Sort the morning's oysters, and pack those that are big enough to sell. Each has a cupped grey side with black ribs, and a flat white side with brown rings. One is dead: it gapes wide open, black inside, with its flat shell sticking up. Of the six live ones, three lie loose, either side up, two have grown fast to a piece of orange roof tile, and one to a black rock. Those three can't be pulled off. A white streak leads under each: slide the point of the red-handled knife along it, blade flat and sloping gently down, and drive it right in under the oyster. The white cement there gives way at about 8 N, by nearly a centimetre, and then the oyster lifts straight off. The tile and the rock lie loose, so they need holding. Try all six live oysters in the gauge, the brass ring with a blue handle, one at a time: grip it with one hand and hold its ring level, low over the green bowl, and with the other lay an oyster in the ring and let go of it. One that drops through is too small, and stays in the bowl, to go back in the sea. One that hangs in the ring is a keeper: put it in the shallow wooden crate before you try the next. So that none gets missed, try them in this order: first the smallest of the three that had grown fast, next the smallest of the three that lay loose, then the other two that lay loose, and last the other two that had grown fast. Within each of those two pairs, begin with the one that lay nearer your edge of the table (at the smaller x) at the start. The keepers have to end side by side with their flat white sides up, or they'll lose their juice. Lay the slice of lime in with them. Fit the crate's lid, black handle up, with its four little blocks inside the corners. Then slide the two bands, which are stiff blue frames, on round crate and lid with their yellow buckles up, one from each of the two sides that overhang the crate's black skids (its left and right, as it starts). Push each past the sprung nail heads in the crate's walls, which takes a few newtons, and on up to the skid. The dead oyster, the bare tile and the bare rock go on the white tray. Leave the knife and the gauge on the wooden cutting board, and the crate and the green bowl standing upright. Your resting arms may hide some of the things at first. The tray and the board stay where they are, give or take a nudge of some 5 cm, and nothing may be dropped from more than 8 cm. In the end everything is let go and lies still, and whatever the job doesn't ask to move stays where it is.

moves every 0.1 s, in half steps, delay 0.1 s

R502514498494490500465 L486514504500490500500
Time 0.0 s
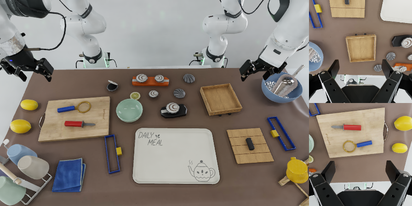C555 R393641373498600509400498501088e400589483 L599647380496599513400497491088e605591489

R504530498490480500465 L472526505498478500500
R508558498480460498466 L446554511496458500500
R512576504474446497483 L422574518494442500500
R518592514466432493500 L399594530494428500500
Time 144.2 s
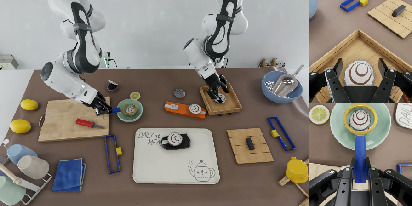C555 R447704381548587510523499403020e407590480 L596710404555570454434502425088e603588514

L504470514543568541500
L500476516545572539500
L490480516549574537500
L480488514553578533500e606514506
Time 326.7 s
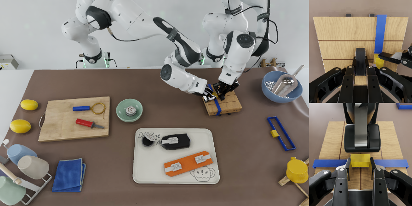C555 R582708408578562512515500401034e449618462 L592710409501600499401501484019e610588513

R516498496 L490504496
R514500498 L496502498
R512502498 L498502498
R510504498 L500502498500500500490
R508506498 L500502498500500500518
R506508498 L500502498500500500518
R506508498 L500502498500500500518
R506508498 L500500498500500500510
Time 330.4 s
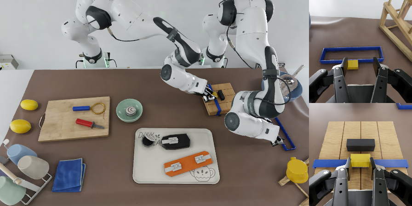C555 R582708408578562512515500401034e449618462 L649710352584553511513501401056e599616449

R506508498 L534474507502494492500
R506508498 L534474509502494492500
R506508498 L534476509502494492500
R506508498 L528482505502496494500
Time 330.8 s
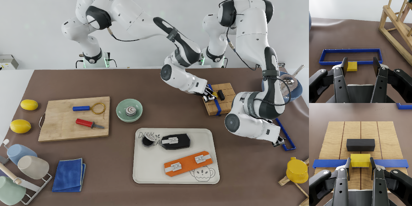C555 R582708408578562512515500401034e449618462 L651708352585552512514500401056e599617449

R506508498 L520490504
R506508498 L510496502
R506508498
R506508498
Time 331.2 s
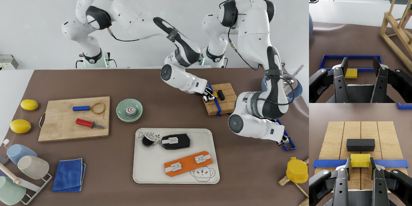C555 R582708408578562512515500401034e449618462 L654707352586550514516500401056e600617449

R506508498
R506508498
R506508498
R506508498
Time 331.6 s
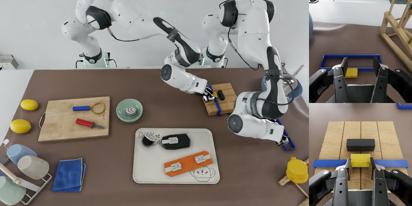C555 R582708408578562512515500401034e449618462 L654707352586550514516500401056e600617449

R506508498
R506508498 L500510516
R506508498 L497520532
R506508498 L495538540
R506508498 L495548540
R506508498 L493550536
R506508498 L495540524494502502500
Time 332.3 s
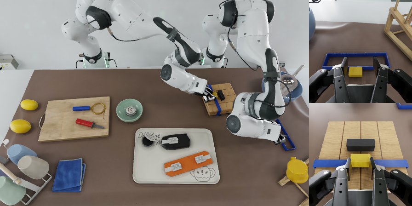C555 R582708408578562512515500401034e449618462 L654712357586549516517503401056e600617449

R506508498 L496536514494502502500
R506508498 L496532510494502502500
R506508498 L498530506494502502500
R506508498 L498532506494502502500
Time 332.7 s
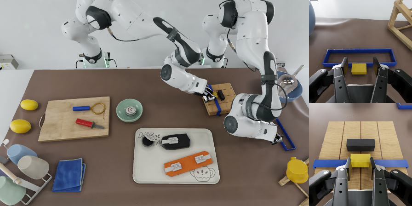C555 R582708408578562512515500401034e449618462 L653716358586549516516503401056e600618448

R506508498 L498532506494502502500
R506508498 L498526506494502502500
R506508498 L498524506494502502500
R506508498 L498524504494502502500
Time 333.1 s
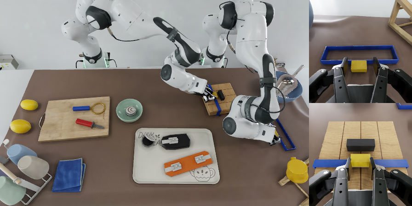C555 R582708408578562512515500401034e449618462 L653718358586549515516503401056e600619447

R506508498 L498522504494502502500
R506508498 L500518506494500502500
R506508498 L500514506494500502500
R506508498 L500510504494500502500
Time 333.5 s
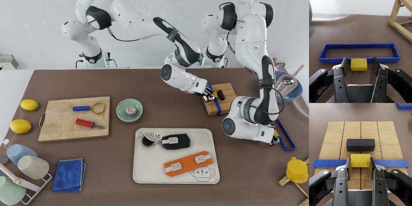C555 R582708408578562512515500401034e449618462 L653720358586549515516503401056e600619447

R506508498 L500510504494502502500
R506508498 L500508504494502502500
R506508498 L500508506
R506508498 L502504506
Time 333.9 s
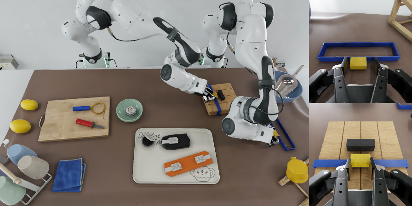C555 R582708408578562512515500401034e449618462 L653721358586549514516501401056e600620447

R506508498 L502498506
R506508498 L502494504
R506508498 L500492504
R506508498 L498492504
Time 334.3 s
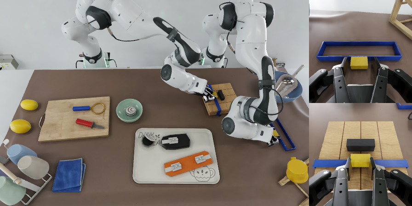C555 R582708408578562512515500401034e449618462 L653722358586550513515500401056e600619447

R506508498 L498494502
R506508498
R506508498
R506508498
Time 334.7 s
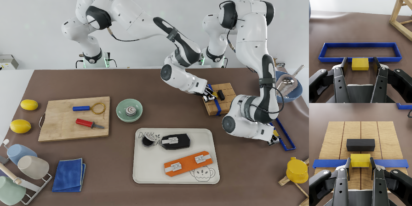C555 R582708408578562512515500401034e449618462 L653721359586550513515500401056e600618448

R506508498
R506508498
R506508498
R506508498
R506508498
R506508498
R506508498 L500502498500498500460
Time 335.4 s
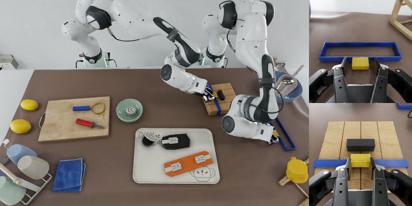C555 R582708408578562512515500401034e449618462 L653721359586550513515500401056e600618448

R506508498 L500502498500498500460
R506508498 L500502498500498500460
R506508498 L500502498500498500463
R506508498 L500502498500500500466
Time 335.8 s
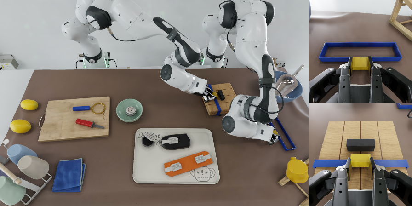C555 R582708408578562512515500401034e449618462 L653721359586550513515500401034e600618448

R506508498 L500502498500500500466
R506508498 L500502498500500500466
R506508498
R506508498
R506508498
R506508498
R506508498 L498480498500500504490
R506508498 L498458500500500508490
R506508498 L480432512497502528490
R506508498 L461410527497504548490
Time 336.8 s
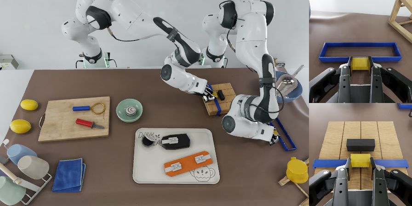C555 R582708408578562512515500401034e449618462 L653719358585551513515499401034e601617449

R506508498 L433398553494506572490
R506508498 L414392578492508586490
R506508498 L406406612492510592490
R506508498 L403422634492512590490
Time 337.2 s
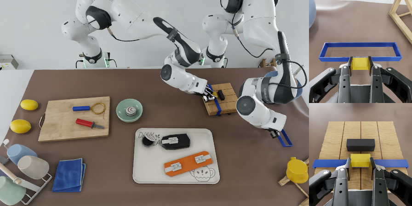C555 R582708408578562512515500401034e449618462 L643707360565576510515501401034e604605461

R506508498 L415452656492514590490
R506508498 L424476668492514592490
R506508498 L440496669492512586490
R506508498 L454504665490510578490
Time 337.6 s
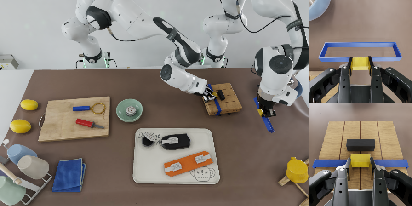C555 R582708408578562512515500401034e449618462 L631700378522597507509505401034e608592485

R506508498 L463506647491508566490
R506508498 L463506631491508560490
R506508498 L458506603491508548490
R506508498 L454506583493506538490
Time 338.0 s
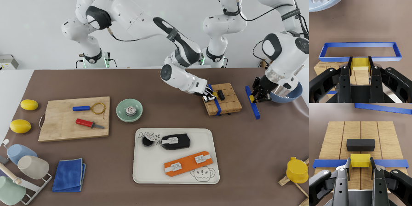C555 R582708408578562512515500401034e449618462 L627702398487599505505505400034e609588502

R506508498 L445510561495504524490
R506508498 L437512549496504514490
R506508498 L441510535496504508490
R506508498 L445506525494504506490
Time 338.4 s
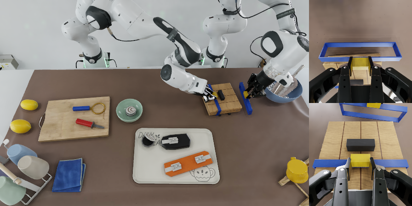C555 R582708408578562512515500401034e449618462 L622705406476597505503506400034e610588507

R506508498 L460498515494504504490
R506508498 L470494511494502504490
R506508498 L478490510492500504490
R506508498 L480490508492500504490
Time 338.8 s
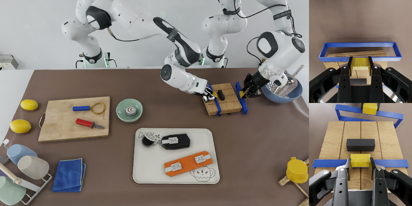C555 R582708408578562512515500401034e449618462 L618706408475597505502506400034e609588508

R506508498 L480490510492500504490
R506508498 L480490510494500504490
R506508498 L484490510494502502490
R506508498 L490492508
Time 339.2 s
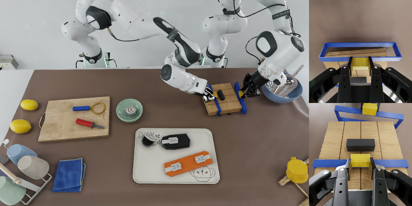C555 R582708408578562512515500401034e449618462 L616706408474597504502504400034e609588510

R506508498 L496496504
R506508498
R506508498 L504502500
R506508498 L504502498
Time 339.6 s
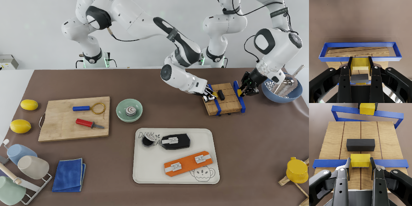C555 R582708408578562512515500401034e449618462 L615705409474597502502502400034e608588513

R506508498 L504502498
R506508498 L504502498
R506508498 L502502498
R506508498 L502502496
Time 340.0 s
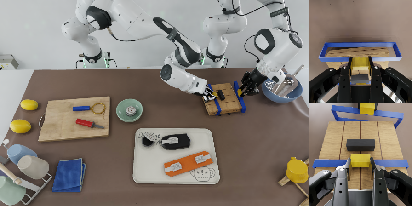C555 R582708408578562512515500401034e449618462 L616705409474597502502502400034e608588513

R506508498
R506508498
R506508498
R506508498
R506508498
R506508498
R506508498 L500498496
R506508498
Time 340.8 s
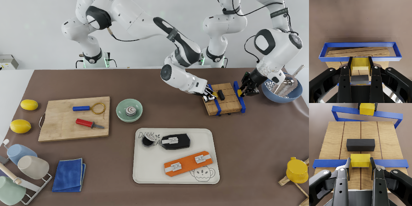C555 R582708408578562512515500401034e449618462 L616705409474597502502503400034e608588512

R506508498
R506508498
R506508498
R506508498
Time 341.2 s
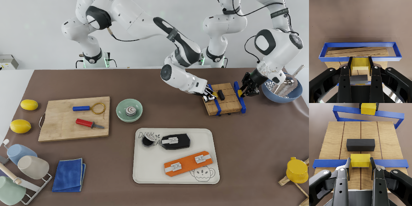C555 R582708408578562512515500401034e449618462 L616705409474597502501503400034e608588512

R506508498
R506508498 L498502506
R506508498 L496506510
R506508498 L496510512
R506508498 L494512514
R506508498 L492514518
R506508498 L492516520
R506508498 L494514516
R506508498 L494510514
R506508498 L494508512
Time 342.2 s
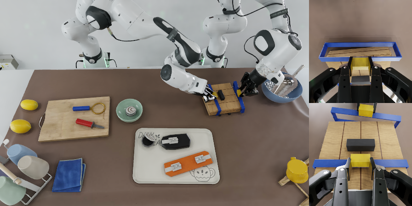C555 R582708408578562512515500401034e449618462 L615706410474597503501504400034e608588511

R506508498 L494508512
R506508498 L494508510
R506508498 L494508510
R506508498 L494508510
R506508498 L494504508
R506508498 L496498504
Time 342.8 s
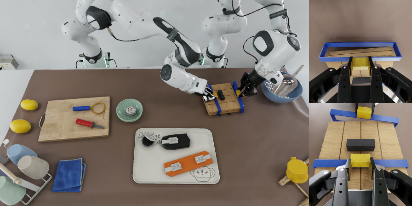C555 R582708408578562512515500401034e449618462 L615708411474596504502504400034e608588512

R506508498 L498494502
R506508498 L500494500
R506508498 L500494498
R506508498 L500494496
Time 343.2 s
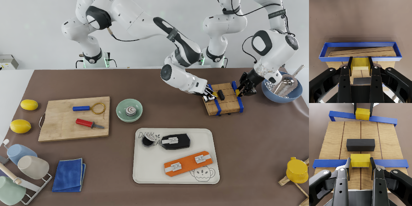C555 R582708408578562512515500401034e449618462 L615708412474597503502503400034e608588513

R506508498 L500494496
R506508498 L500494496
R506508498 L500494496
R506508498 L500500496500500502490
R506508498 L500506498500500506490
R506508498 L498508498498500512490
R506508498 L498512500498500518490
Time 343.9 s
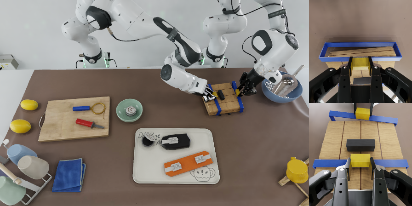C555 R582708408578562512516500401034e449618462 L615708412473596502502503400034e608588513

R506508498 L498514500497500530490
R506508498 L498516500497500538490
R506508498 L498518502497502538490
R506508498 L498518502499502534490
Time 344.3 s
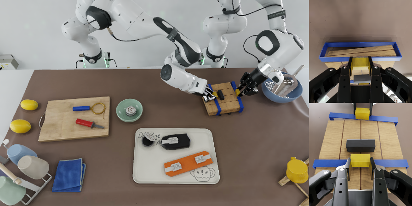C555 R582708408578562512516500401034e449618462 L615708412460592498502498400034e610588513

R506508498 L496514504504502522490
R506508498 L494510508506504514490
R504508496 L492506510506504508490
R504508496 L490504512506504506490
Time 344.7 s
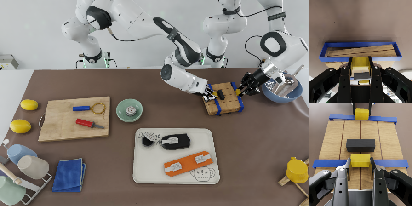C555 R582708408578562513516500401034e449618462 L615709413451587495503496400034e611588511

R504508494 L488502516506504506490
R504508494 L488502516508504506490
R504508494 L488502516506504506490
R504508494 L488502516506504506490
R504508494 L490502516506504506490
R504508494 L490502516506504506490
R504508494 L490502516506504506490
R504508494 L490502512506504506490
R502508492 L494502508504502504490
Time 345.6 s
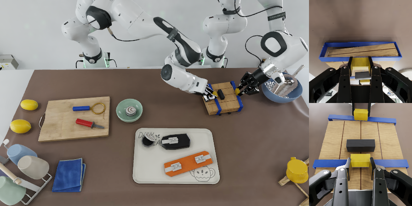C555 R582708409578562513516501401034e449618462 L615709414450587496503497400034e611588511

R502508490 L494502506
R502508488 L494502504
R502508488 L494502504
R502508488 L494504504
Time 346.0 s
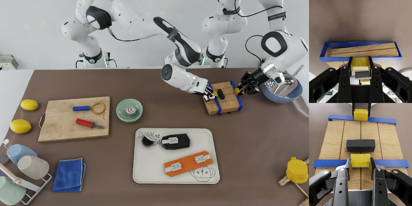C555 R582708409578562514517501401034e449618462 L614709414449586497503498400034e611588511

R502508488 L490504504504498502490
R502508486 L486504504504494502490
R502508486 L484504504504488502490
R502508486 L482504504504484500490
R502508486 L482504504502482498490
R500508486 L482504506502480498490
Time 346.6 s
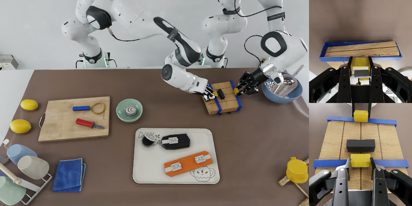C555 R582708409578562514517501401034e449618462 L613709414448585496505499400034e611588512

R500508486 L480506504500480496490
R500508486 L480506502500480496490
R500508486 L480506498500486496490
R500508486 L480506494502490496490
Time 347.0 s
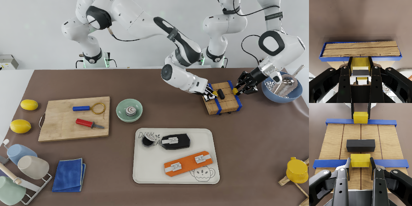C555 R582708409578562514517501401034e449618462 L611709414448585493512499401034e611588514

R500508486 L484506494502494496490
R500508486 L486506494502494496490
R500508486 L488506496500494496490
R500508486 L490506496500494496490
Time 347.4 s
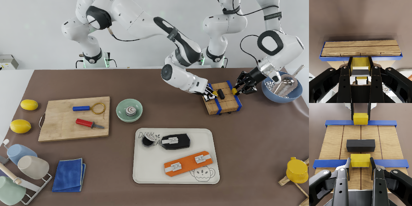C555 R582708409578562514517501401034e449618462 L610708414448585493513499401034e611588514

R500508486 L492506496500494496490
R500508486 L492506496500494496490
R500508486 L494506498500496496490
R500508486 L496504498
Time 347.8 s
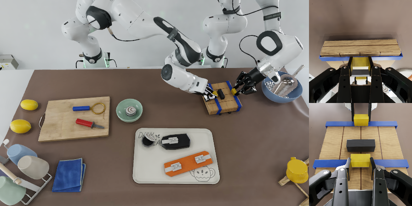C555 R583708409578562514517501401034e449618462 L610709414449585492514499401034e611588514

R500508486
R500508486
R500508486
R500508486
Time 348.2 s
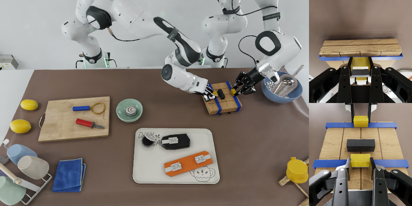C555 R583708409578562514517501401034e449618462 L609709414449586492514499401034e611588514

R500508486
R500508486 L506500498
R500508486 L508500498
R500508486 L508500498
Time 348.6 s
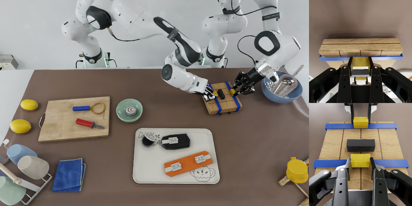C555 R583708409578562514517501401034e449618462 L608709414449586492515499401034e611588515

R500508486 L508500498
R500508486 L508500498
R500508486 L508500498
R500508486 L508500498
R500508486 L508500498
R504508488 L506500494498506508490
R506508490 L504500490498512516490
R508508492 L498502490498514518490
R510508494 L492502486498514520490
R512508494 L482502484498512516490
R514508496 L474502481500512514490
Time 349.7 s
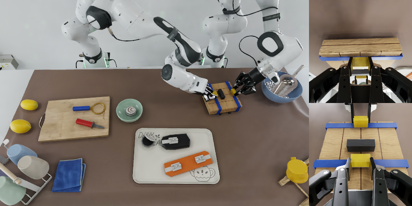C555 R583708409578562514517501401034e449618462 L609709414444582491514498401034e611588513

R516508498 L466502483500508510490
R520508500 L462502483502506506490
R522508502 L460502485
R522508502 L460502485502502500490
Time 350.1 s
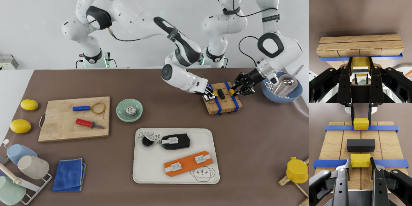C555 R583708409578562514517501401034e449618462 L606709413441580491512498401034e612588512

R522508502 L468502485
R520508500 L472502485502500496490
R518508500 L474502485502498492490
R518508500 L472500485502500492490
